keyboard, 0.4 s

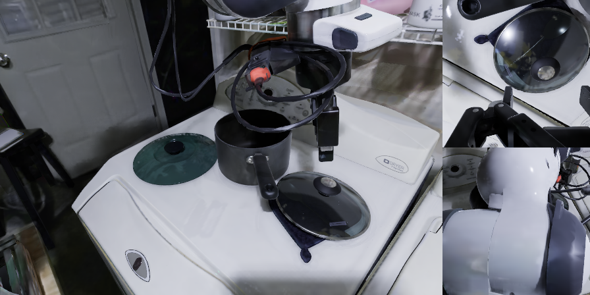R 152 266 374, 14 99 -4, 21 1 98, 76. Camera 439, -5 56 82, 100 8 0

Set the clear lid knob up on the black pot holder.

> x1
